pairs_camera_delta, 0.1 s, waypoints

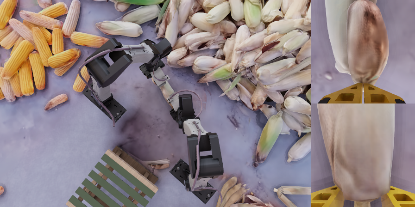R 113 24 1158, -13 -23 97, 85 -53 -1, 36. L -8 -146 1137, 10 27 96, -83 56 -7, 0. Camera 1186, -1 -10 -99

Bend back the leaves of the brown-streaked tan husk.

R: position x=-2 y=+4 z=+0 rotation rx=+4.3 ry=+8.3 rz=-0.9 grip=-36 | L: position x=+8 y=-10 z=-4 rotation rx=+1.0 ry=+1.2 rz=+1.4
